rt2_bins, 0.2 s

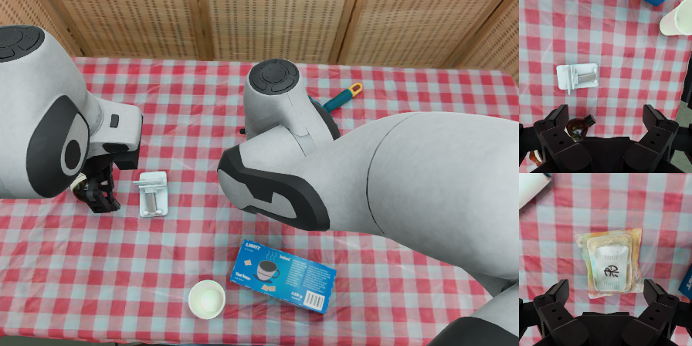R 465 3 109, 0 -1 -100, -100 -10 0, 85. L 364 269 233, -10 -1 -99, -99 -12 10, 85. Camera 159 3 862, 36 2 -93, 8 -100 1

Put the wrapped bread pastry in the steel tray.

0 125 126 109 128 128 138 0 128 128 128 128 128 128 1
